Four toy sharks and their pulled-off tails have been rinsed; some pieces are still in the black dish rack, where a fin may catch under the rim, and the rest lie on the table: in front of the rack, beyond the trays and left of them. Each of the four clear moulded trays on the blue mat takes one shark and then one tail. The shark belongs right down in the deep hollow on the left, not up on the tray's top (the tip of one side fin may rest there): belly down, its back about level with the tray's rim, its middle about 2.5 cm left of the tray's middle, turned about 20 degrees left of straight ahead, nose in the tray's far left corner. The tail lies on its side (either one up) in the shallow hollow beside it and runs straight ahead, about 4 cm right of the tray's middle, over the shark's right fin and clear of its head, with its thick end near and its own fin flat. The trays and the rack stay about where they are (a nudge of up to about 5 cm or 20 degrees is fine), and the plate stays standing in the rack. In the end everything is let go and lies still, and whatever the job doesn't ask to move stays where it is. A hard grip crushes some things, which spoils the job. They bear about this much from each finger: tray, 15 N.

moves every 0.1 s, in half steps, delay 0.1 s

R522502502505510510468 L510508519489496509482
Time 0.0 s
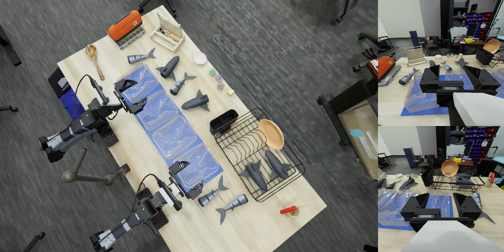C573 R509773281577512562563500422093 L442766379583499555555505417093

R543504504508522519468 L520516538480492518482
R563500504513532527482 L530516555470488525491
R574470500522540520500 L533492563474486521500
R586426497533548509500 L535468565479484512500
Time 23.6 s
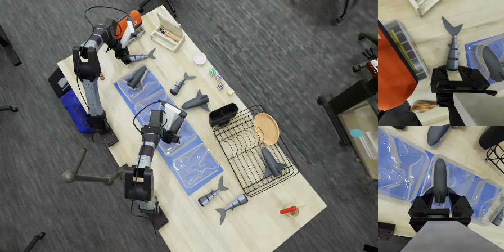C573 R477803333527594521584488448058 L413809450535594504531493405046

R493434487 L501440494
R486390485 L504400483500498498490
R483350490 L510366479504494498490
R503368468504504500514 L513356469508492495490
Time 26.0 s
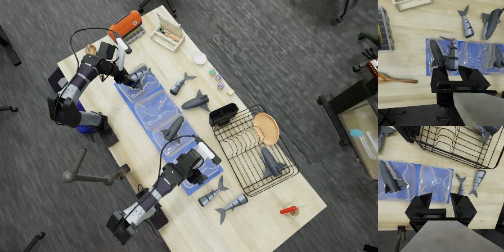C573 R512780285536591519567489427071 L426779401544587521559489420046

R543494453512500499500 L528488475517478486490
R531492469510498499500 L523480486517480488490
R530490475512496497500 L517470510517484488490
R535490472512496499500 L511466529517486488490
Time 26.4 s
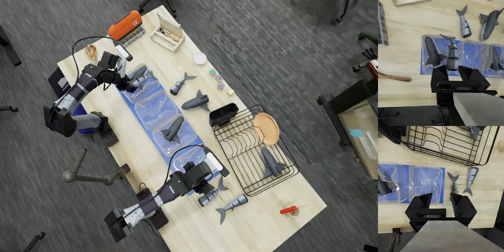C573 R519781276537591518563490423071 L428781394544586524564489424046

R548492457512498499500 L511470529515490490490
R535492470510498499500 L511472525515492490490
R536492478512494499500 L510472521515494492490
R542490478512494497500 L508474519513496493490
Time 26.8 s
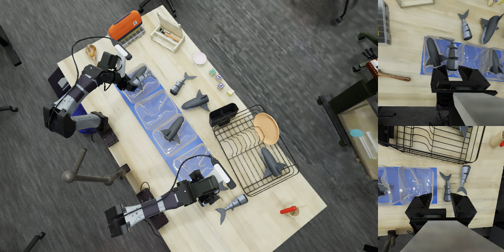C573 R525781266538591518559491420071 L429780396545585528566490426046

R556488462514498497500 L507480511510498495490
R548484477512498495500 L505488508
R552482482513496493500 L502494504
R556482478515496490500 L502496500
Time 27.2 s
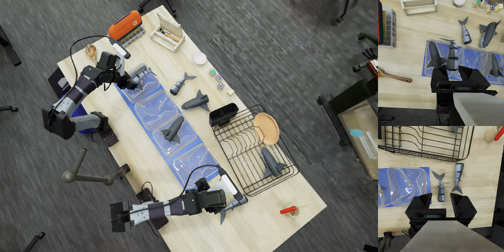C573 R531783257538591518556493417071 L429778398546583532567491426046

R567486465515498492500 L502496500
R556484476513498493500
R554494482513496491500
R553502484513496491500
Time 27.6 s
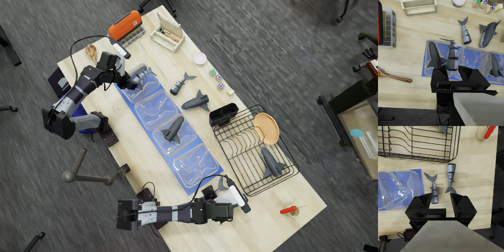C573 R538784249539590518552495415071 L429778398546583532567491426046

R556508478513498491500
R552510479511500493500
R547506489511496491500
R542502500511494491500
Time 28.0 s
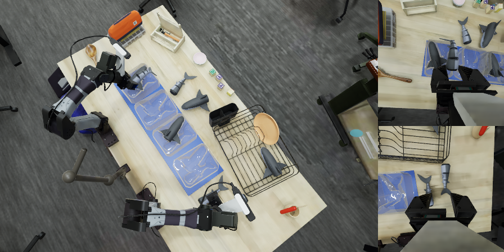C573 R543789242540590519549496413071 L429778398546583532567491426046

R538500502511496491500
R533500505511496491500
R529498507511496493500
R525500507511496493500
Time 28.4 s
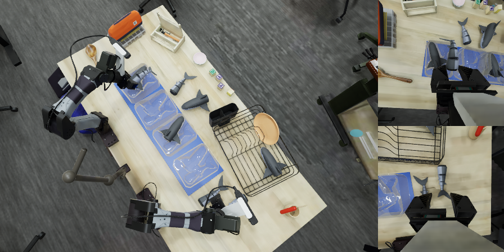C573 R547791240542589519549496413071 L430777398546583532567491426046

R521504508510496497500
R519506508510496497500
R517506510510496497500
R515502512510496497500
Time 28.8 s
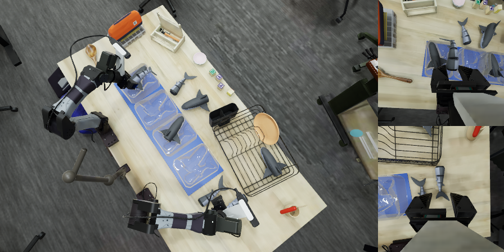C573 R548792238543588519548496413071 L430777398546583532567491426046

R512498515510496497500
R508498517510496499500
R506498517510496499500
R506498517510496499500
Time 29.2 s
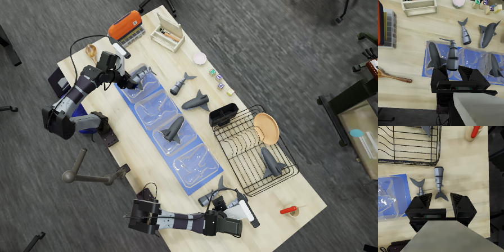C573 R549792238544588519548495413071 L430777398546583532567491426046

R506498517510496499500
R505498514510496499500
R505498510508498499500
R505496506
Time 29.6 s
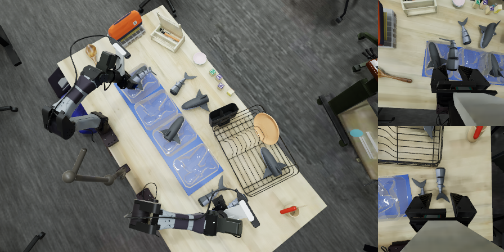C573 R549793240543587523549499413071 L430777398546583532567491426046

R504494504
R504494502
R504494500
R504494498
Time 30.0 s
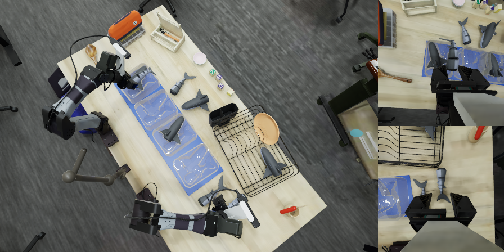C573 R549793240543587525550500413071 L430777398546583532567491426046

R504494498
R502496498
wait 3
R521512512 L493518495496502504490
R545522526 L489536487493502509490
